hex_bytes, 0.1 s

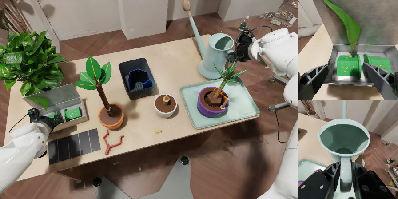R 377 647 597, -24 79 57, 86 -10 51, 18. L -446 759 323, -26 74 62, 92 0 39, 81. Camera 817, 0 87 49, 100 0 0

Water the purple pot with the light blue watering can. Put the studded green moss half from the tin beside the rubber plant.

800800800800800800FFF8017FC84B80080080002B
